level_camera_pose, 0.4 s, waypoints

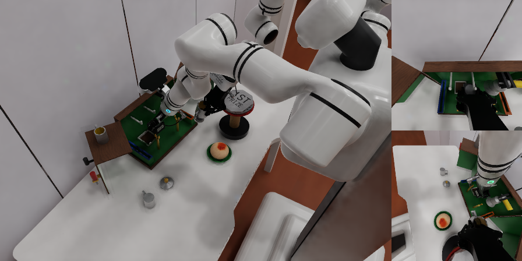R 37 719 706, -43 90 -6, -58 -22 79, 6. L -137 769 699, -40 86 31, 63 1 78, 44. Camera 849, 0 76 66, 100 0 0
R509680426457590494442478579006 L466692425460586531563501578044

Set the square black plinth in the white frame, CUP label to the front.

R509680426457590494442478579000 L461696423460586531561500579033
